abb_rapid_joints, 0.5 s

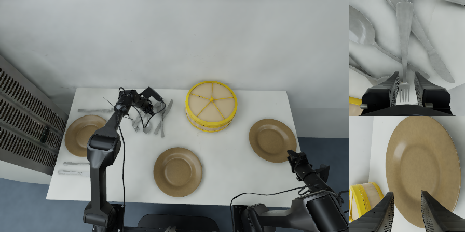R joints -72 96 -34 76 55 -58, 247 -488 102, 81 10 -57, -54 -23 -81, 28. L joints -8 134 -108 -17 52 44, 516 156 37, 26 -25 -93, 72 70 1, 25. Camera 12 -1 990, 43 2 -90, 1 -100 -2
T_ROB_R: MoveAbsJ [-71.9,96.1,-34.1,76.2,54.8,-58.0], vmax, fine, tool0;
T_ROB_R: g_MoveTo 27.6;
T_ROB_L: MoveAbsJ [-8.4,134.1,-108.0,-17.2,51.8,44.1], vmax, fine, tool0;
T_ROB_L: g_MoveTo 25.1;

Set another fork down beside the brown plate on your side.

T_ROB_R: g_MoveTo 28.3;
T_ROB_L: MoveAbsJ [-8.3,135.0,-106.8,-17.5,50.7,45.7], vmax, fine, tool0;
T_ROB_L: g_MoveTo 25.4;
